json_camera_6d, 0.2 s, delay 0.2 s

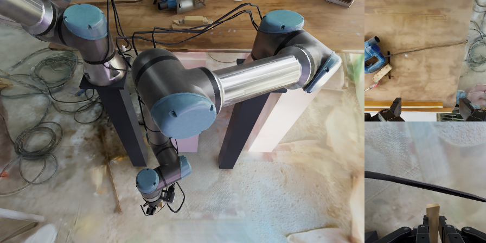R -114 359 996, 0 55 84, -26 81 -53, 18. L -338 -726 717, 1 11 99, -100 -2 1, 88. Camera 607, 0 -55 -84
{"right": {"position": [-0.114, 0.359, 0.996], "rotation": [0.965, 0.218, -0.144, -0.262, 0.808, -0.528], "gripper": 0.018}, "left": {"position": [-0.338, -0.726, 0.717], "rotation": [-0.023, 0.994, -0.107, -1.000, -0.022, 0.013], "gripper": 0.088}}

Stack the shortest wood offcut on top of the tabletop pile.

{"right": {"position": [-0.128, 0.250, 0.870], "rotation": [0.981, 0.164, -0.108, -0.196, 0.821, -0.537], "gripper": 0.000}, "left": {"position": [-0.338, -0.726, 0.717], "rotation": [-0.023, 0.994, -0.107, -1.000, -0.022, 0.013], "gripper": 0.088}}
